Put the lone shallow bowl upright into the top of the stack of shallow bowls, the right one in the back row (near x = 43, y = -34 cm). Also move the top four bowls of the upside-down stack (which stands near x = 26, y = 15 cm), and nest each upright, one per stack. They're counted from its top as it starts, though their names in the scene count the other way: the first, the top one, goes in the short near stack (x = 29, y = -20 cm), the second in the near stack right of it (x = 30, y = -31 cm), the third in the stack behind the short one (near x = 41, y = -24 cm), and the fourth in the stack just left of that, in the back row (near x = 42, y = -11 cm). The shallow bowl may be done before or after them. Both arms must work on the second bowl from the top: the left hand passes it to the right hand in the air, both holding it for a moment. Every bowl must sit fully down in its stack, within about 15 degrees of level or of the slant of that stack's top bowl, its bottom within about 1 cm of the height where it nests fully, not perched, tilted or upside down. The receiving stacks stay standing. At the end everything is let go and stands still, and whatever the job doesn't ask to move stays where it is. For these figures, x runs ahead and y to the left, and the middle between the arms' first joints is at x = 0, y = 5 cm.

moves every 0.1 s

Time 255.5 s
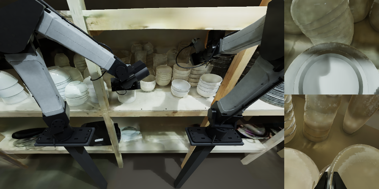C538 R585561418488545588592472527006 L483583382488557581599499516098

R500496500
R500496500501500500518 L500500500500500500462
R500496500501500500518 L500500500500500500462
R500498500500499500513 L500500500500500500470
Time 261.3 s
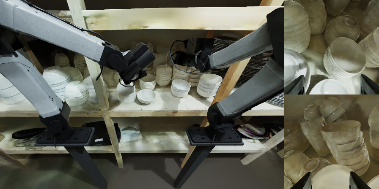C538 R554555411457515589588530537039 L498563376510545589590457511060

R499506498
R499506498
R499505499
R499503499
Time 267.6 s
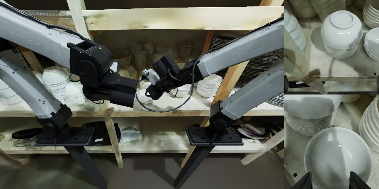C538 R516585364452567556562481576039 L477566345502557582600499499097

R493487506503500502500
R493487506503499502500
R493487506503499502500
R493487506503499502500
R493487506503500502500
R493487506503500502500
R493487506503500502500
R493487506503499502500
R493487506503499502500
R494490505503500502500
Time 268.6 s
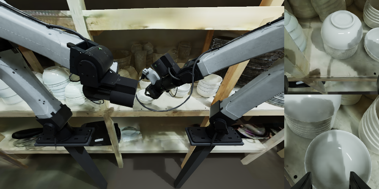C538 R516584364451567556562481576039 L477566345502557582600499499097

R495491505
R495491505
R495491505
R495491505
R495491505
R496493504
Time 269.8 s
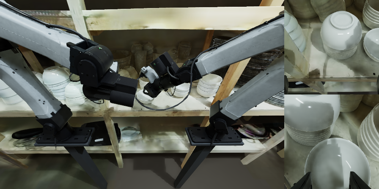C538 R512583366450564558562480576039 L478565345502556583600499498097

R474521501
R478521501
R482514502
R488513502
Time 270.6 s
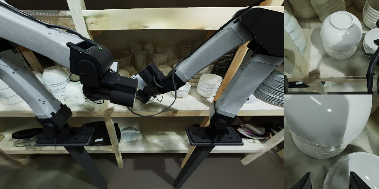C538 R502592367449564558561479576039 L478565345502556583600499498097

R503514499
R506514498
R508514498498501498500
R509515498498501498500
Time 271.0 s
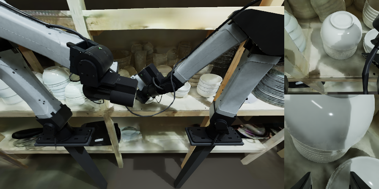C538 R501593368448562559562480576039 L478565345502556583600499498097

R510517497497501497500
R511518497497501497500
R511517496497501497500
R511516496497501497500
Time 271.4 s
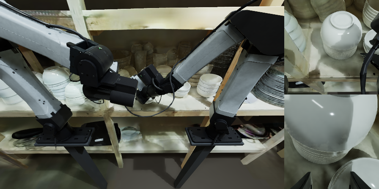C538 R501593368448562559562480576039 L478565345502556583600499498097

R512515496497501497500
R512515496497501497500
R511514496497501497500
R511514495497500497500
R511514496497501497500
R511514495497501497500
R511514495497500497500
R511514496497501497500
R511514496497501497500
R511514496497501497500
R511514496497501497500
R511514496497501497500
R509511496498500498500
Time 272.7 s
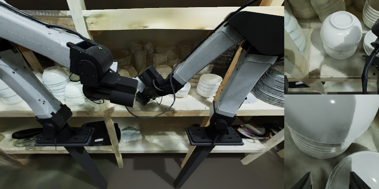C538 R502596367450564558561479576039 L478565345502556583600499498097

R505507497
R502503499
hold
hold
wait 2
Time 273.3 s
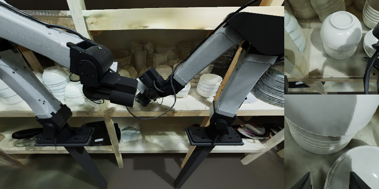C538 R503597366450565558561479576039 L478565345502556583600499498097

hold
R501501500499500500460
R501501500499500500460
R500500500499500500486
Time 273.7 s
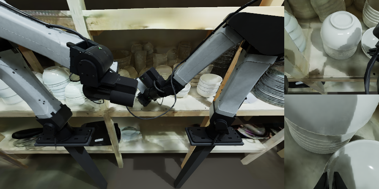C538 R503597367450565558561480576007 L478565345502556583600499498097

R500500499500500500493
R500500499500500500493
R500501499499500500493
R507495495498501498493 L505503505500498500500
R514489490497501495493 L510505510500496500500
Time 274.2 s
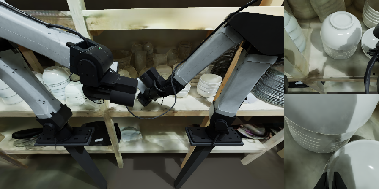C538 R505597366451566557561479576007 L478565345502556582600498499097

R514478488498501497493 L513507514500495501500
R509469491 L512509517500495503500
R507459489504500504493 L510509519500495503500
R507451486507499507493 L508509520500495503500
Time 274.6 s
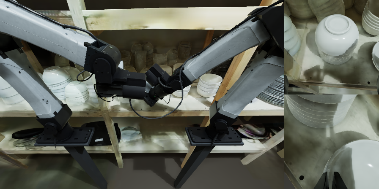C538 R512593361456572554560479577007 L482567350498557582600495506097

R513449489509498508493 L506510521500495504500
R523454493509499507493 L505510521500496504500
R520468497508500504493 L503508515500497504500
R521470506508501503493 L503507515500497505500
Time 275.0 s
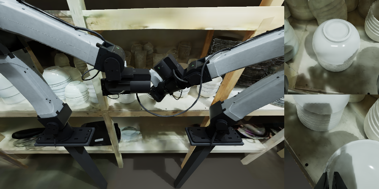C538 R518582357450566556561481577007 L484569355494557582599496510097

R526470512508502502493 L504508517500497504500
R523474512508501502493 L504508516500497503500
R522471512509500503493 L502508516500497504500
R526473512508499502493 L504509518500496503500
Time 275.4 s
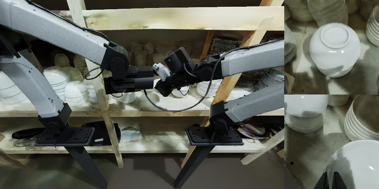C538 R526576361451562561565479573007 L485570360490557582599496514097

R522477510507499501493 L503508515500497503500
R522475510508499503493 L502509516500497503500
R525476510508499503493 L502509518500497503500
R521479508508498502493 L501509516500497504500
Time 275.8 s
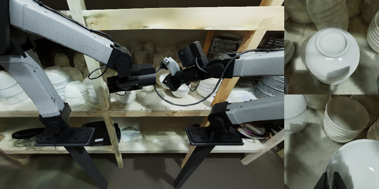C538 R536570366452557566569478569007 L486572364488557581598496518097

R519476510510498504493 L500510516500497504500
R520477511510498505493 L501510517500497503500
R517478509510498504493 L500509516500497503500
R513485507508498503493 L499508513500498504500
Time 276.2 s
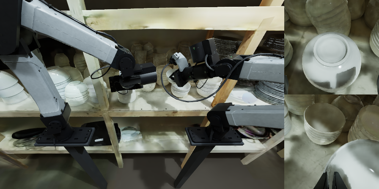C538 R543566370453551572573477564007 L486573368485557581598497521097

R510494506505498502493 L499507511500498503500
R511499506504500501493 L499507511500498503500
R508497505504499501493 L499507510499498503500
R506493504505499501493 L499507508499498503500
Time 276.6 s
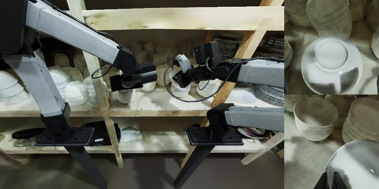C538 R548570372455552573576479562007 L486574371483557581597498522097

R505492504505499501493 L500507507
R504491503505499500493 L500507507
R504491503505499500493 L499508507
R504491504506499500493 L499508507
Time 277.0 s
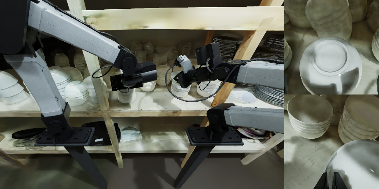C538 R550571374456552573577479560007 L486574372483557581597497523097

R504492504505499500493 L499508506
R502491503505499500493 L498508505
R499489502506498500493 L498508504
R498489501506498500493 L498508504
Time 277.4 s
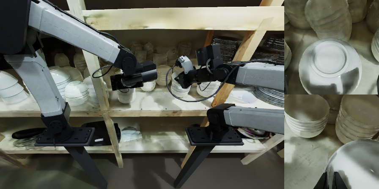C538 R552572374457552574578480559007 L486574372483557581597498523097

R498488501505498500493 L498508504
R498487501505498500493 L498508504
R498487501505498500493 L498508504
R498487501506498500493 L498508504
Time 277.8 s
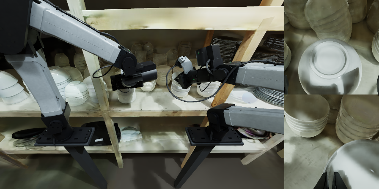C538 R552572374457552574578480559007 L486574373482557581597498523097

R498487501506498500493 L498507502
R498487501505498500493 L499506502
R499487501505498500493 L499506502
R498487501506498500493 L499506502
R498487501505498500493 L499506502
R498487501505498500493 L499506502
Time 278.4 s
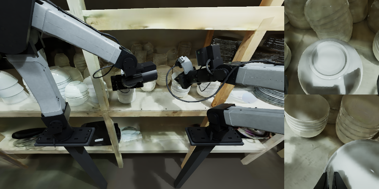C538 R552572374457552574578480559007 L486575373482557580597499523097

R498487501505498500493 L498504501
R498487501506498500493 L498504501
R498487501506498500493 L498503501
R499488501505498500493 L498503501
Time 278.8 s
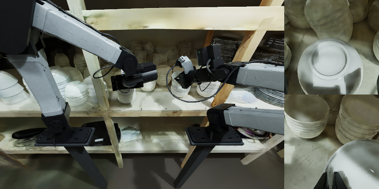C538 R552571374457551574578479559007 L486575373482557580597499523097

R499490502504498500493 L498503500
R498490501504498500493 L498503500
R498490501504498500493 L498504500
R499489501504499500493 L499503500
R499490501504498500493 L498503500
R499490502504499500493 L498503501
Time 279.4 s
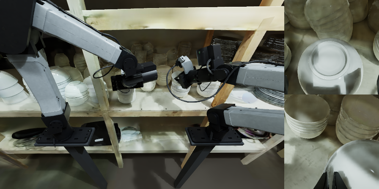C538 R551571374456551574577479560007 L486575373482557580597499523097

R498490501504499500493 L498503501
R499490501504499500493 L498503500
R507478509507503498493 L496508509
R515467515510507495493 L493513517
R513466514510506496493 L490514514499499503500
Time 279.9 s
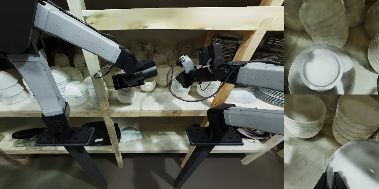C538 R553570375459550576578477558007 L487575377483556581597494525097

R509481516507505496493 L486518509497501507500
R506501515502503496493 L489519509497501505500
R504506513500502496493 L488518507497501506500
R504509509500502497493 L489519502496501506500
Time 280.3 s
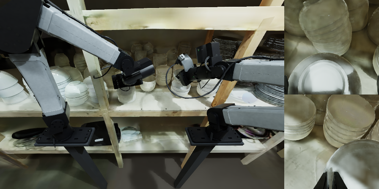C538 R555571379463552577580475555007 L485577381482555582597494525097

R502508507501501498493 L491520498496501506500
R502510507501501498493 L492520498496501505500
R502512507499501498493 L492521498496501504500
R502513506 L492520498496501504500
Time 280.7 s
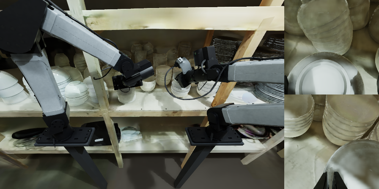C538 R555576381464554576580475555007 L485579382482554582597495524097

R502510506 L492520498496500504500
R502508504500500498493 L492519497496500504500
R501504503 L492517497496500503500
R501502502501499499493 L492516497496500503500
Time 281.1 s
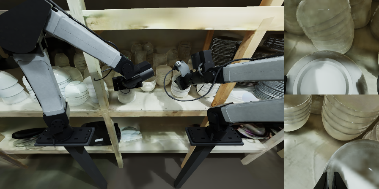C538 R555580382466556575580476554007 L485581382482555582597496524097

R501504502500499498493 L492516497496500503500
R501505502 L493517497496501503500
R501505502500499498493 L493517496496501503500
R501502501 L492516496496501504500
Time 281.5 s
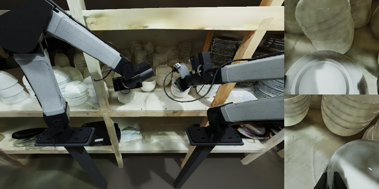C538 R556583382467559574580476555007 L485581382482555582597496524097

R500498501 L492515496496500503500
R499496502 L493514496496500503500
R499496502 L493514496496500503500
R499496502 L493514496496500503500
R499495502 L493513496496500503500
R499495502 L493513496497500503500
R499495502 L493513496497500502500
R499495502 L493513496496500502500
R499495502 L493513496496500503500
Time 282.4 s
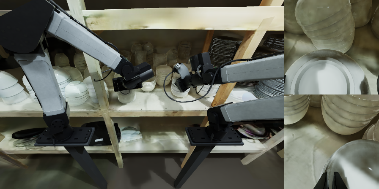C538 R556584382467559574580476555007 L485582382482555582597496524097

R499495502 L493513496496500503500
R499496502 L493513496497500503500
R500496502 L493512496497500503500
R500497501 L493512496497500503500
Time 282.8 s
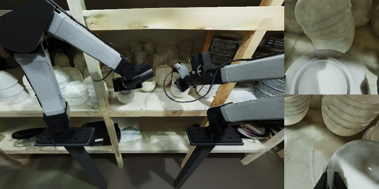C538 R556583382467558574580475555007 L485582382482555582597496524097

R500497501 L493512496497500502500
R500497501 L493512496497500503500
R500497501 L493512496497500503500
R500497501 L493512496497500503500
R500497501 L493512496497500503500
R500497501 L493512496497500503500
R500497501 L494510497497500502500
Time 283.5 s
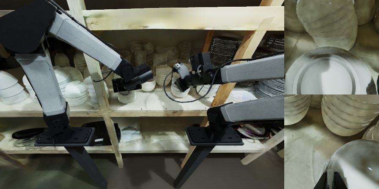C538 R556583382467558574579475555007 L484584382481555581597499524097

R500497501 L496507498
R499497501 L498504499
R499498501 L499503499
R499498501 L499502500
R499498500 L499502500
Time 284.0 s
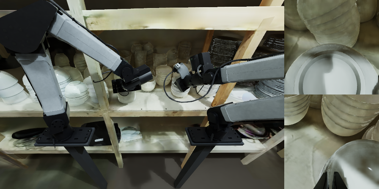C538 R556583382467558574579475555007 L483585381481556580597499524097

R500498501500500501517 L499502500499500500462
R499498501500500501517 L499502500499500500462
R499499500500500501512 L499502500499500500474
L499502500499500500474
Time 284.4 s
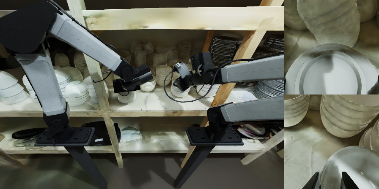C538 R556582383467557575580475555023 L483585381481556580597499524087

L499502500499500500474
R499502499
R499502499
R499502499
R499502499
R499502499
R499502499
R499502499
R499502499
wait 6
R502492494499501500516 L503495501
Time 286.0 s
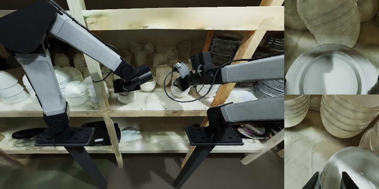C538 R556583382467558574580475555027 L483585382481556580597499524087

R504482489499501500516 L506489502
R497473491501503508508 L509478503
R490470495502505515500 L511467505
R486480493497506519500 L514453507508500499490
